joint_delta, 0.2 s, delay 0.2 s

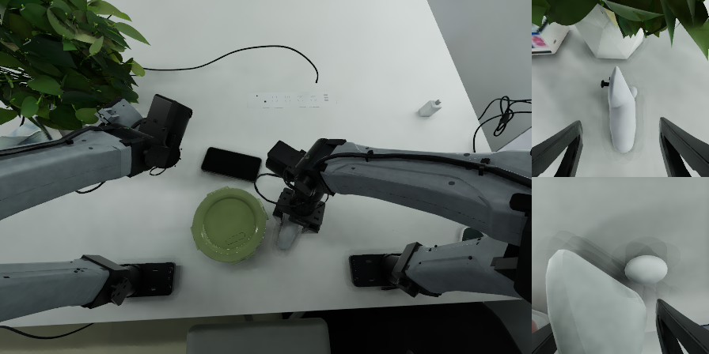R joints 49 102 55 -51 -23 72, 114 -75 24, -39 15 -91, -41 -91 2, 61. L joints -25 94 46 -20 -53 -63, 339 301 91, 54 63 -56, 76 -65 -1, 70. Camera 69 3 552, 31 -3 -95, -4 -100 2

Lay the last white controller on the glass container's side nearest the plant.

R493453563395505493501 L537580457657512546501
